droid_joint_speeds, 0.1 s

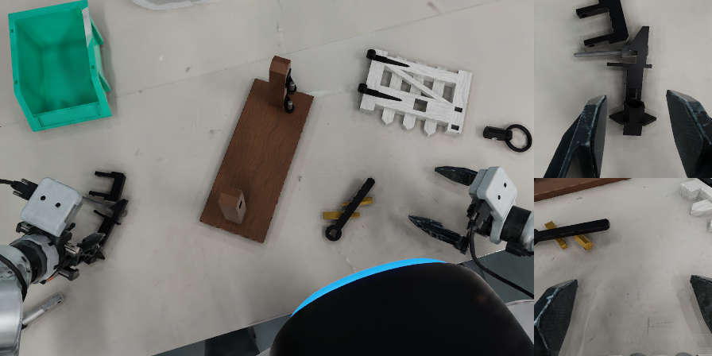R joints 28 -32 -21 -7 24 0 60, 176 -227 26, 67 59 -44, 62 -78 -10, 82. L joints -12 75 -1 -15 -34 57 -49, 261 252 65, 36 -33 -87, -67 -74 0, 39. Camera 91 48 675, 27 -8 -96, -30 -95 0

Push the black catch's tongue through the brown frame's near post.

[0.00, 0.00, 0.00, 0.00, 0.00, 0.00, 0.00, 0.00, -0.21, 0.00, -0.29, 0.14, 0.13, -0.08, -0.12, 0.64]
